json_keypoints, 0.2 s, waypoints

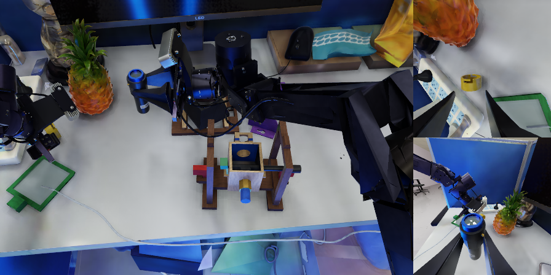R 530 -3 181, 27 96 -9, 96 -27 -1, 31. L 587 224 53, 54 -8 -84, -79 -39 -47, 52. Camera 71 -12 607, 59 -15 -80, -25 -97 0
{"right": {"points": [497.3, -118.5, 191.2, 505.3, 3.4, 180.8, 554.2, -10.4, 180.4]}, "left": {"points": [522.2, 232.9, 154.1, 558.2, 209.8, 36.3, 615.4, 237.9, 70.4]}}

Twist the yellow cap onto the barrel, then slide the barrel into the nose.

{"right": {"points": [497.8, -118.9, 190.5, 520.3, -1.0, 180.6, 539.5, -6.4, 180.5]}, "left": {"points": [530.2, 231.9, 141.6, 566.1, 207.5, 23.9, 624.0, 236.3, 58.4]}}
